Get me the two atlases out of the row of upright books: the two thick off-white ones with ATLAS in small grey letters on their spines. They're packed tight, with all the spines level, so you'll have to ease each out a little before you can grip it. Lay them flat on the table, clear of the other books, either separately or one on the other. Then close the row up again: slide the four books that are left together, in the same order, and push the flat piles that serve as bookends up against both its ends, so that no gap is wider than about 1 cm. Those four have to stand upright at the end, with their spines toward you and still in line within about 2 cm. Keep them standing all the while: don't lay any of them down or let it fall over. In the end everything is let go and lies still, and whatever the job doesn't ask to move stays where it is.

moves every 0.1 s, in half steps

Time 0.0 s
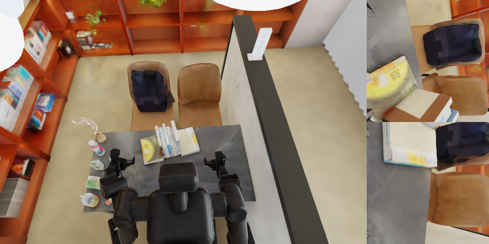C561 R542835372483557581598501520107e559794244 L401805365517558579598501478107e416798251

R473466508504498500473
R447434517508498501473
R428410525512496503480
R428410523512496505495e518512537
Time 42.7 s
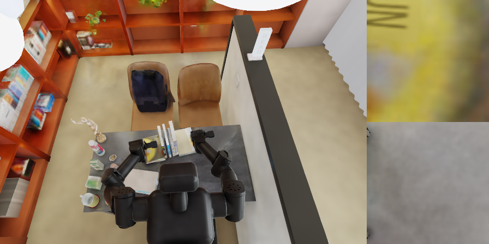C561 R517874407501600506522505403106e543779333 L413874386500600500524500403106e396784312

R469502490 L522500503
R469502490 L522500503
R475502490e494494506 L518500501
R478502493e498494506 L514500501
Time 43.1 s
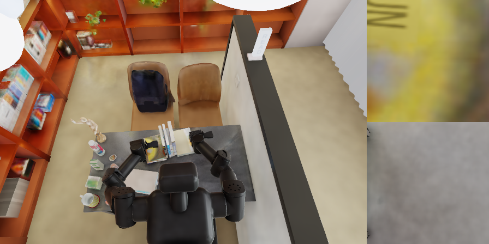C561 R514874406500600505522505402107e542778333 L415874387500600500524500403106e397784312

R486500497 L512500501
R488500497 L512500501
R488500497 L510500501
R486500497 L510500501
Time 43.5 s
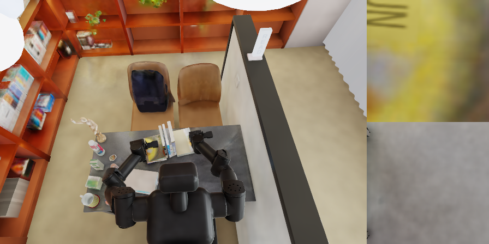C561 R514874406500600505522505403107e542778333 L415874387500600500524500403106e397784312

R488500497 L510500501
R490500497 L508500501
R490500497 L504500500
R490500497
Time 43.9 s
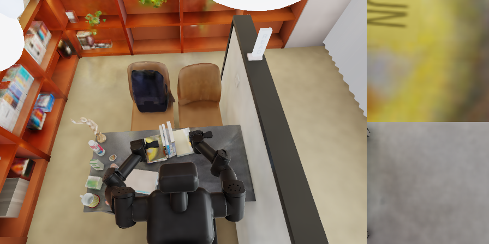C561 R514874406500600505523505403107e542778333 L416874387500600500524500403106e397784312

R492500497
R494500498
R494500498
R494500498
R494500498
R494500498
R494500498
R494500498
R494500498
R494500498
R510490503 L484492497
R528482506 L466482494
R533460518 L460458503
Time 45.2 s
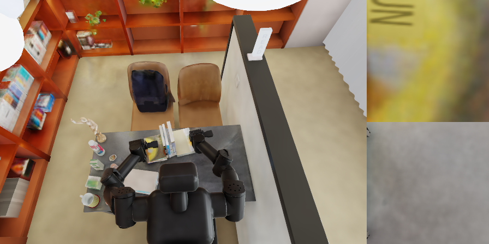C561 R514871407498600505525505403106e546778334 L415871386502600499521499402106e395783311

R538444527 L453440515
R536430536 L458428527
R533424540 L460424531
R526454528 L468452522
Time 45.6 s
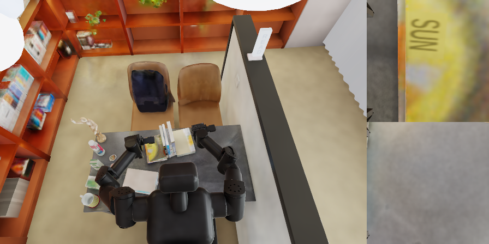C561 R518859412498600504525505403106e552775336 L411859389502600499521499402106e390779312

R519482515 L475480512502496504500
R516500501 L482498501
R516500501 L482498501
R516502501 L482500501
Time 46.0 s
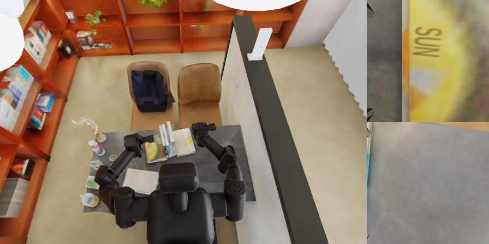C561 R518857413498600505525505403106e552774336 L410857390502600499522499402106e389778313

R518502501 L482500501
R514502501 L486500501
R510502501 L492500501
R504502500 L496500502
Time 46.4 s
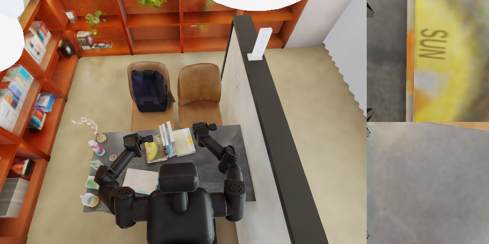C561 R520858413499600505524505403106e553774336 L408857390500600499523499403106e389778313

hold
hold
hold
hold
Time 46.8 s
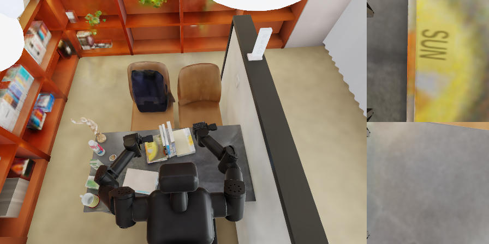C561 R520858413499600505523505403106e553774336 L408857390500600499523499403106e389778313

hold
hold
hold
hold
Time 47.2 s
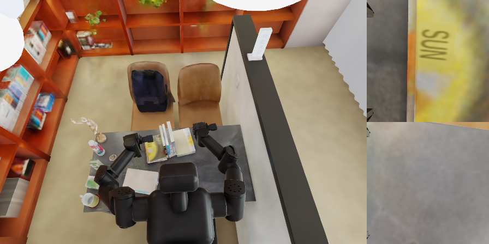C561 R520858413499600505523505403106e553774336 L408857390500600499523499403106e389778313

hold
hold
hold
hold
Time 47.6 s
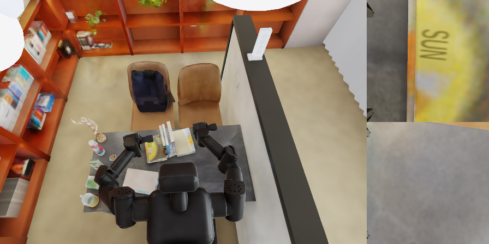C561 R520858413499600505523505403106e553774336 L408857390500600499523499403106e389778313

done
